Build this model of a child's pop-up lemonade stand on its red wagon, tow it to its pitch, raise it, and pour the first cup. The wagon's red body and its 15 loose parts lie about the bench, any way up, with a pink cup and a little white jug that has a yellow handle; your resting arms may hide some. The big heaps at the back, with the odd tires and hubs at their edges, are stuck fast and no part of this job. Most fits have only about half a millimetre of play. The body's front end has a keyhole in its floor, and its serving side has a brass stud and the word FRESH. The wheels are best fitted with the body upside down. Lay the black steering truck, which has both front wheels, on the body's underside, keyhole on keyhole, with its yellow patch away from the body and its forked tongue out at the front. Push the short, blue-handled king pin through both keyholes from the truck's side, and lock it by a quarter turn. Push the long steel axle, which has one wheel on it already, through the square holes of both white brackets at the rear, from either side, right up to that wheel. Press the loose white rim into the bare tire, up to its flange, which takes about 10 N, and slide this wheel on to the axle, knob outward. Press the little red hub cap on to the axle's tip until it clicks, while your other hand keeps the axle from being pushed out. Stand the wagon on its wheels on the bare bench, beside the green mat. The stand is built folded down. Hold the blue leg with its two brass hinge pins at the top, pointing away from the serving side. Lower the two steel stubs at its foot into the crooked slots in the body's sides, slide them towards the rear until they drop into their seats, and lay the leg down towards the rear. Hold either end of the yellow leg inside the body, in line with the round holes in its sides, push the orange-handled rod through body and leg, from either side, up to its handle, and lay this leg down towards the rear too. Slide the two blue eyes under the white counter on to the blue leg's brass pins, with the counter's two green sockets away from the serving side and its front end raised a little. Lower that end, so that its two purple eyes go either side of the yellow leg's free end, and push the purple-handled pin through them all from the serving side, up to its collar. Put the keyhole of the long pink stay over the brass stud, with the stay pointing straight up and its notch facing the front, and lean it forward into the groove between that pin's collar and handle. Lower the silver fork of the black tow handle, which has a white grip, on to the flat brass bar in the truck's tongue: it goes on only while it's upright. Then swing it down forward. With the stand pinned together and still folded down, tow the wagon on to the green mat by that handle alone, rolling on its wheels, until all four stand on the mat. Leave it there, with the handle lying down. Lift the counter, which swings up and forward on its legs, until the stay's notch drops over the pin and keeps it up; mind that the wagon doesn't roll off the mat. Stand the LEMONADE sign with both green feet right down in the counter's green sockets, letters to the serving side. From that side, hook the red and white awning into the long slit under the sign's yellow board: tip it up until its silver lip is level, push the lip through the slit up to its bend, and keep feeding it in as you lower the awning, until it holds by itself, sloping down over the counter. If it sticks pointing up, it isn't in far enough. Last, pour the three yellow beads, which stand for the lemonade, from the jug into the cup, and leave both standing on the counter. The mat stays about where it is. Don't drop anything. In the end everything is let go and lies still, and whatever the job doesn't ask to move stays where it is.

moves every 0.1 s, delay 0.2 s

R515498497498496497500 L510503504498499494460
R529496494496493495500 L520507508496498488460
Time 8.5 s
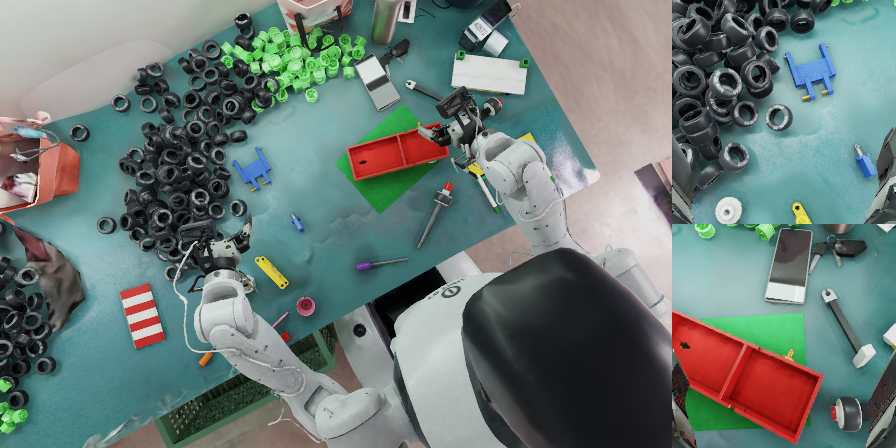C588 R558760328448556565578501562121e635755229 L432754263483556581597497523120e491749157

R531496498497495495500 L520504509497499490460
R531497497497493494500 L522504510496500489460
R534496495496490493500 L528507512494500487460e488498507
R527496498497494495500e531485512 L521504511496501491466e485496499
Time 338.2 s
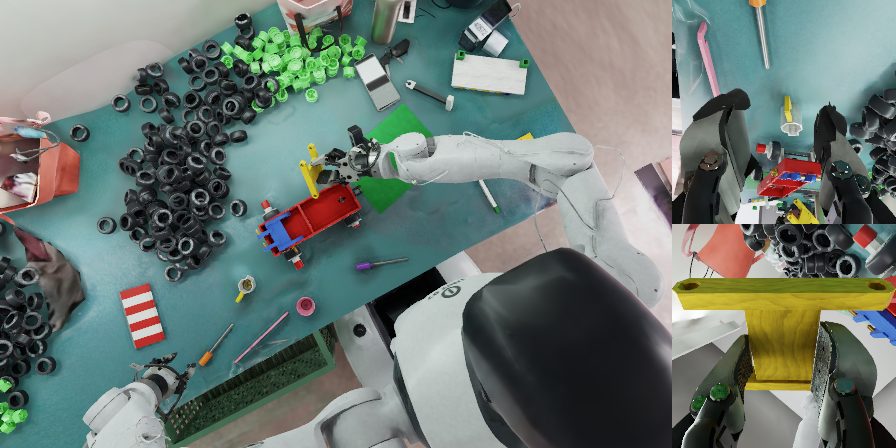C588 R484778294407537498528565430040e616725287 L403780172514598516423501564040e443656158

L499530481500498500500
L498520487
L498516489e497515496
L497516490e498515496
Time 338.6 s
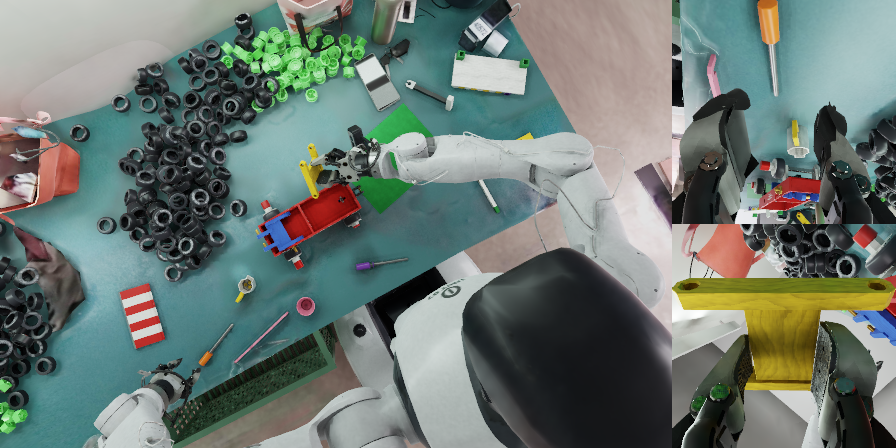C588 R484778294407537498528565430040e616725287 L402789166514598516423501563040e441664154

L499516489
L499512492
L499509494
L499508495
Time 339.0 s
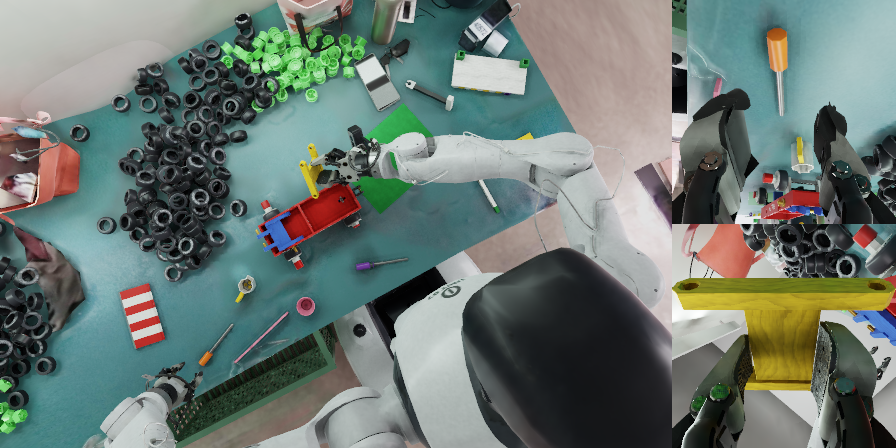C588 R484778294407537498528565430040e616725287 L402795163514598517423500563040e440670151

L499507495
L498506496
L498506496
L498506496
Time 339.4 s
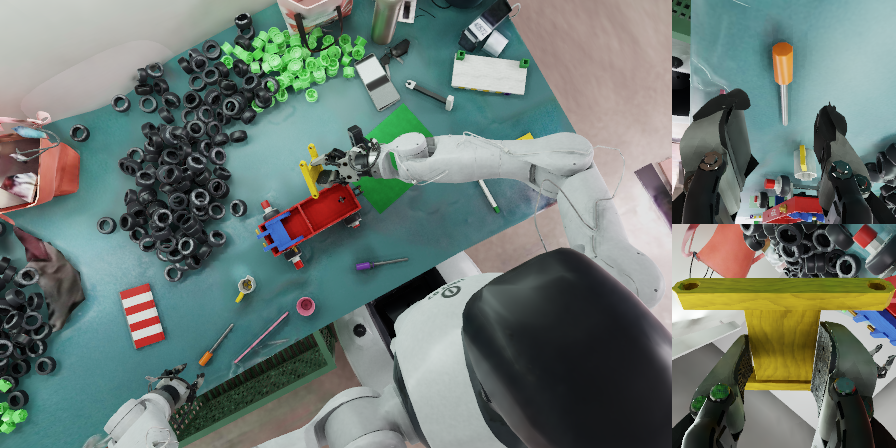C588 R484778294407537498528565430040e616725287 L402798161514598517423500563040e441673149

L499504496
L499501498
hold
hold
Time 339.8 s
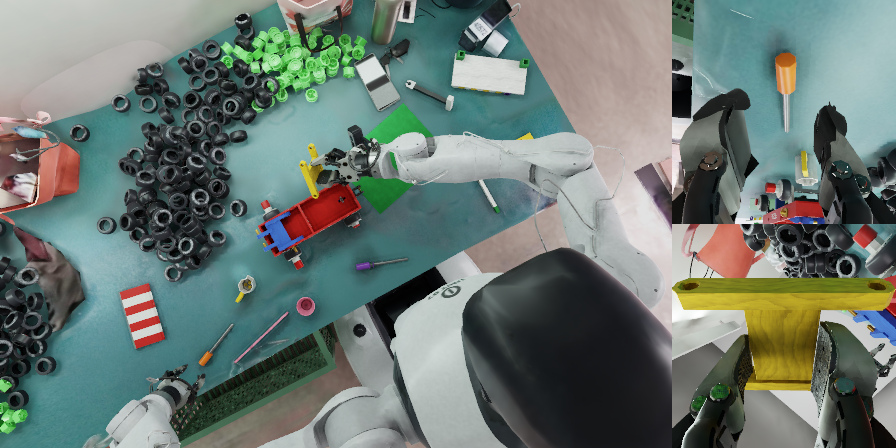C588 R484778294407537498528565430040e616725287 L401800160514598517423500563040e441675147

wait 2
R500500491506497496490
R501501482511493492490
R500498482513490491490
R500498488513490491490
R499497491513489491490
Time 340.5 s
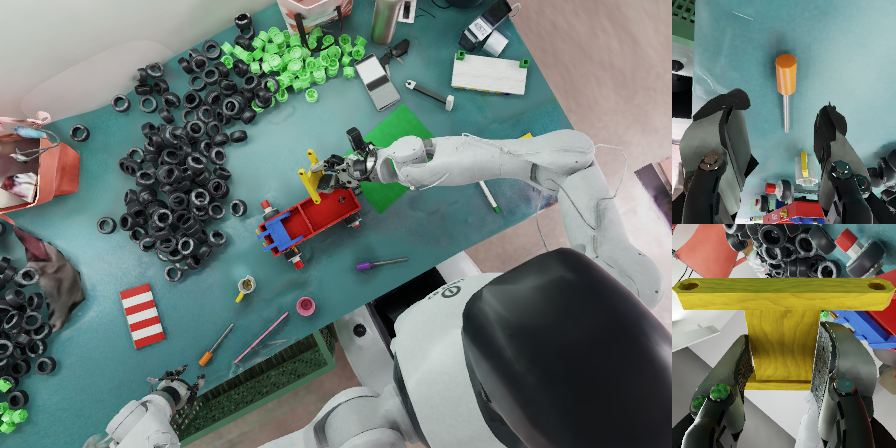C588 R485779289412547495540570441040e615722289 L401800160514598517423500563040e441675147

R499498490513489491490
R499498491512489491490
R499499489511488491490
R499498491512488492490e487490503
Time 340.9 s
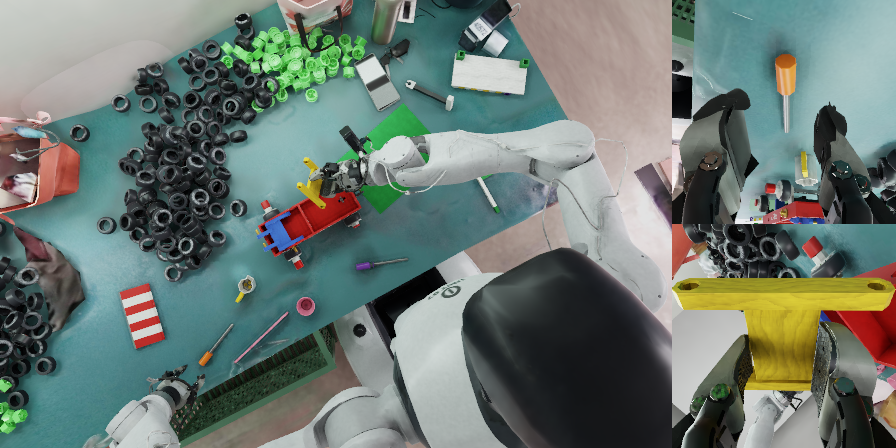C588 R485779285420560491558572461040e611716292 L401800160514598517423500563040e441675147

R499498492512487492490e486490502
R499498491510487492490
R499498491510487492490
R500499491510486492490
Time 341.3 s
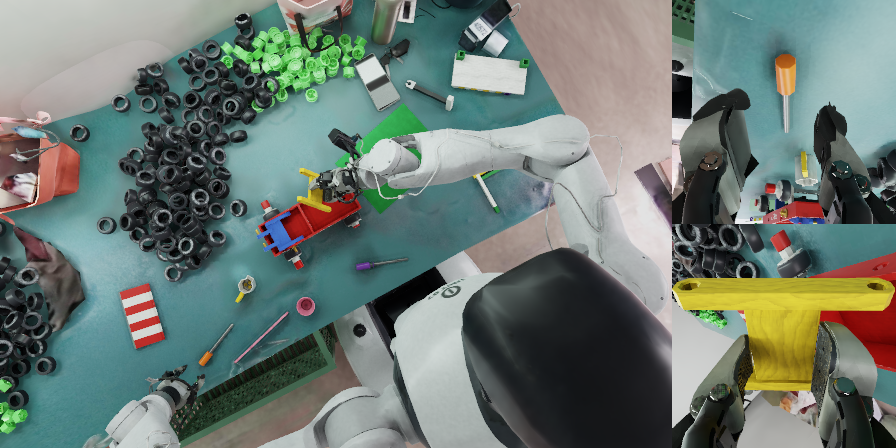C588 R485779281431571488572567485040e605710293 L401800160514598517423500563040e441675147

R499499491509486493490
R499499493509486493490
R500500492509485492490
R500499492508484492490
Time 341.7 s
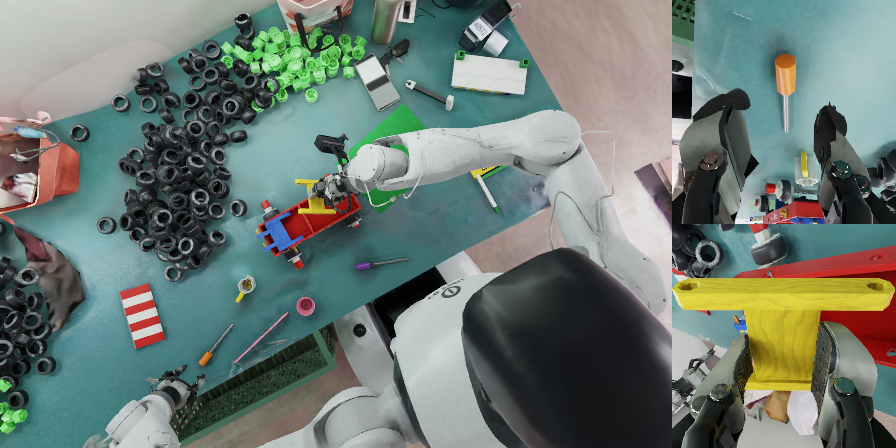C588 R486780277443580484580559509040e596703293 L401800160514598517423500563040e441675147

R500499492508484492490
R500500491508485492490
R500500488506486493490
R500500492504491496490
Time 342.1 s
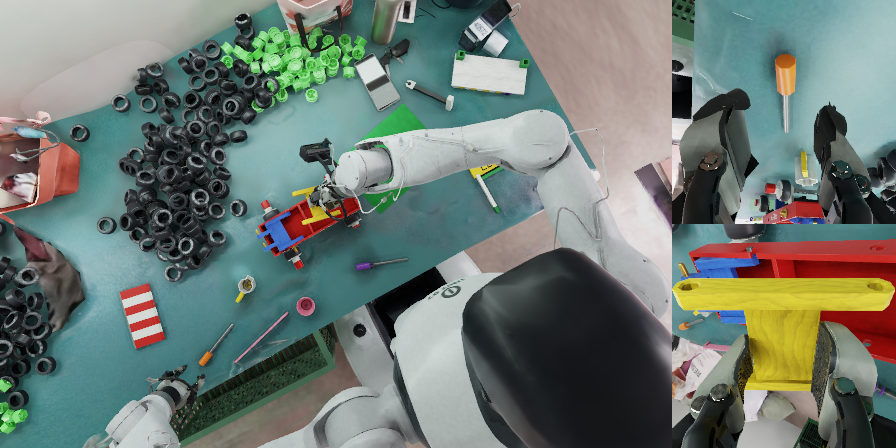C588 R486780272457588482582547533040e588696292 L401800160514598517423500563040e441675147

R500504498502496498490
R500507499
R500508498501498499490
R501509497e493496497
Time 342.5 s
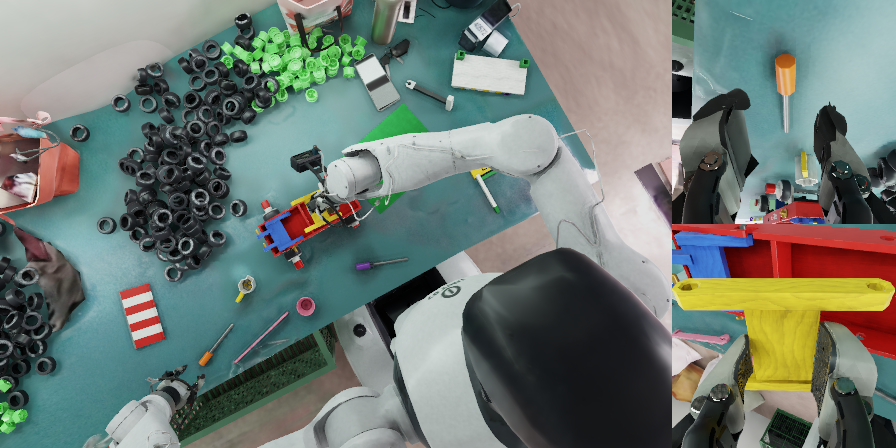C588 R486781270462591481580543541040e582693290 L401800160514598517423500563040e441675147

R501508497e494496497
R501507500502499499490
R500506500
R500503499
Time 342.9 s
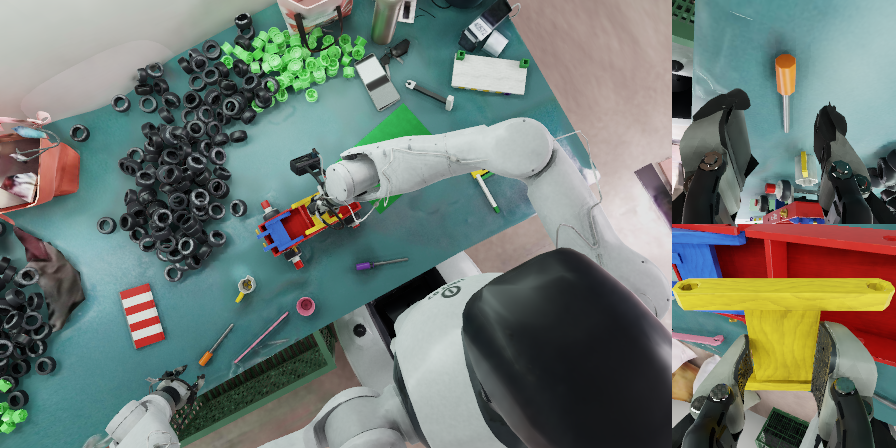C588 R486784269463591481580541543040e580693289 L401800160514598517423500563040e441675147

R500502500
hold
hold
R501502499
R501502499
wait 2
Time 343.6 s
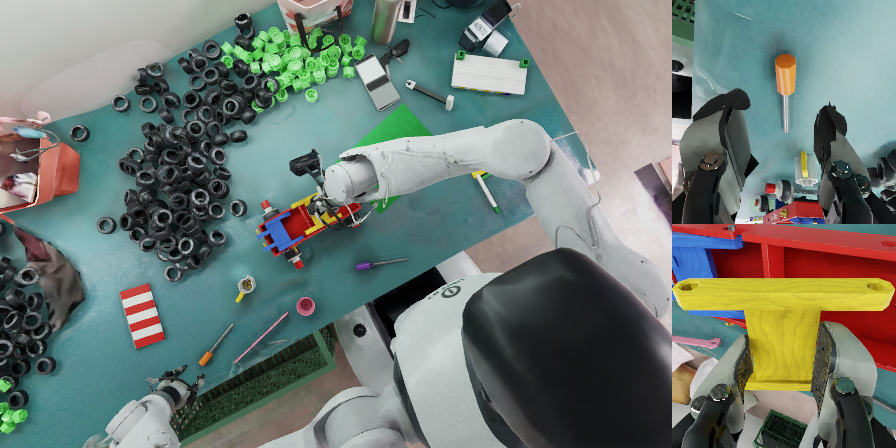C588 R486785269463591482580541544040e580693288 L401800160514598517423500563040e441675147

hold
R500503500498499499490
R500506500497499499490
R501508502498500499490
R501508501498499499490
R501507500497499499490
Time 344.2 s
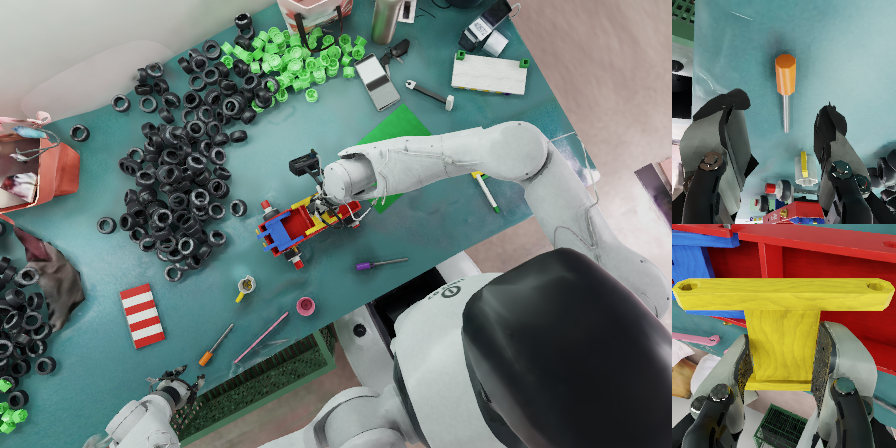C588 R486787269465591478580541543040e579694288 L401800160514598517423500563040e441675147

R501506501
R500504501
hold
hold
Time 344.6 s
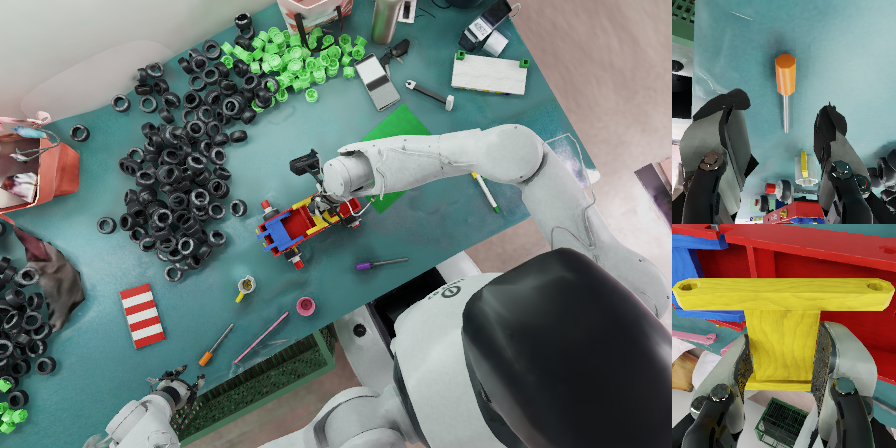C588 R486789269466591476580542543040e578695287 L401800160514598517423500563040e441675147

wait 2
R500502501499500499490
R501505502
R500504503
R499502503
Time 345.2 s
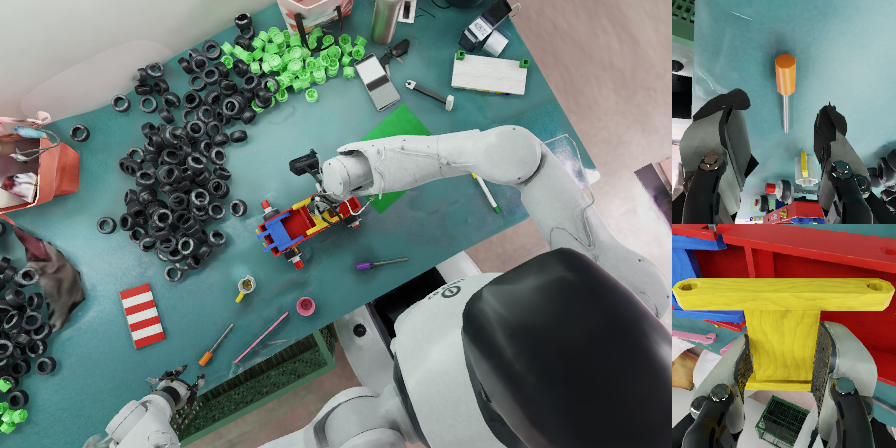C588 R486790269466591475580542543040e577696286 L401800160514598517423500563040e441675147

R498501502502501500490
R500503500503501501490
R500503499504500502490
R501502499503500502490
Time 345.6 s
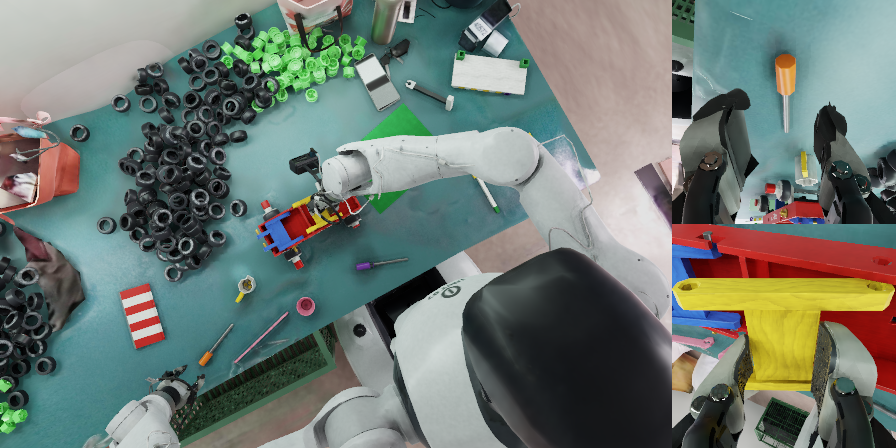C588 R486791270466591477580541543040e577696286 L401800160514598517423500563040e441675147

R500503500
R500505500
R500504500
R500505500
